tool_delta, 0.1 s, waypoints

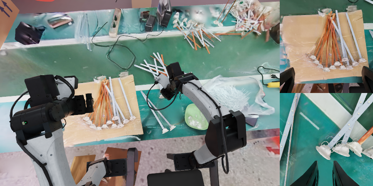R 136 746 306, -22 96 18, 67 1 74, 23. L -244 522 177, -4 88 47, 100 -1 10, 98. Camera 829, -1 93 38, 100 1 0

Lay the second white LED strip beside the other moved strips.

R541539491503507488501 L500500500500500500500
